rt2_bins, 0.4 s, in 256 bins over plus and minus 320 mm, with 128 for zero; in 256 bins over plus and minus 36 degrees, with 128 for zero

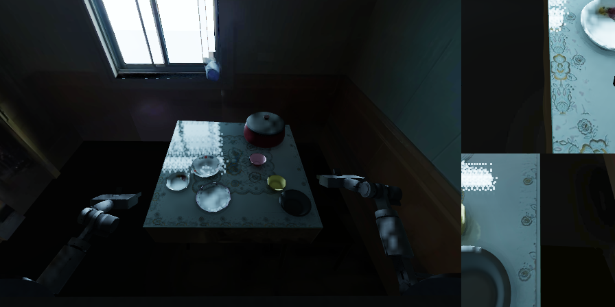R 710 -513 251, 74 -1 -67, -1 -100 0, 96. L 639 510 199, 75 -3 -66, 0 -100 3, 96. Base. Camera 59 0 1062, 71 -1 -70, 0 -100 0

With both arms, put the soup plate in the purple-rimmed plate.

0 128 128 128 128 128 128 0 128 128 128 128 128 128 0 136 128 128
